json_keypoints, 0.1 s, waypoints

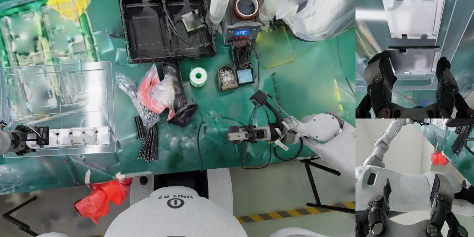R 253 -153 267, -9 99 -14, 2 -14 -99, 74. L 231 590 40, -1 -1 -100, -100 -5 1, 73. Camera 287 -13 977, 3 2 -100, -1 -100 -2
{"right": {"points": [263.4, -271.8, 284.1, 252.4, -146.8, 313.8, 253.9, -160.1, 220.5]}, "left": {"points": [231.4, 591.3, 160.1, 184.4, 588.1, 40.4, 276.9, 592.7, 39.7]}}

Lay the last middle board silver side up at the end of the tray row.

{"right": {"points": [264.1, -271.9, 283.9, 252.9, -146.9, 314.0, 253.9, -160.2, 220.0]}, "left": {"points": [231.2, 594.3, 152.8, 204.9, 591.1, 32.9, 257.1, 593.8, 32.8]}}
